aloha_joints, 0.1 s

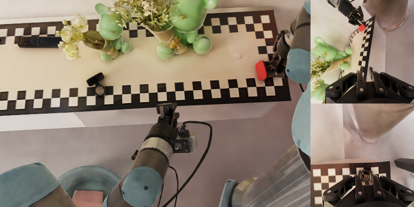R joints 47 -77 128 -141 -90 -111, 417 -509 23, 0 1 -100, -93 37 0, 32. L joints 18 -54 133 -215 -66 -135, 404 -169 47, 59 -51 -63, -70 6 -71, 26. Camera 174 -36 890, 30 -11 -95, -38 -92 -2
[0.309, -0.944, 2.313, -3.761, -1.156, -2.360, 0.30, 0.828, -1.336, 2.227, -2.461, -1.568, -1.932, 0.37]

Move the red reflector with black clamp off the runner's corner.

[0.309, -0.944, 2.313, -3.761, -1.156, -2.360, 0.30, 0.872, -1.386, 2.146, -2.333, -1.567, -1.887, 0.00]
